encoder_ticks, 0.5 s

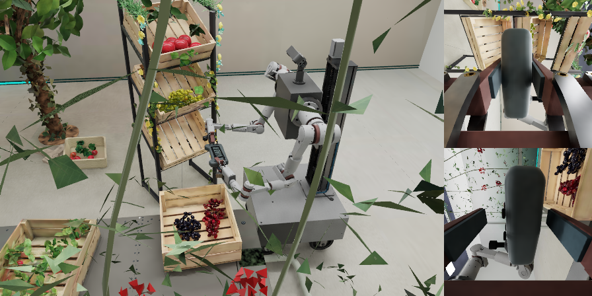R joints 118 -96 -84 -68 81 93 6, 467 10 311, 0 100 -2, 0 -2 -100, 77. L joints -92 -112 68 -118 -71 101 -20, 457 145 308, 32 -95 -1, 0 -1 100, 33. Camera 582 1624 1419, -8 -82 -56, -99 10 0
3396,955,1097,1269,2968,3110,2117,77,1000,778,2822,709,1236,3202,1821,33

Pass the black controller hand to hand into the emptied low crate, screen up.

3394,953,1098,1273,2970,3109,2113,37,1000,778,2822,709,1236,3202,1821,0
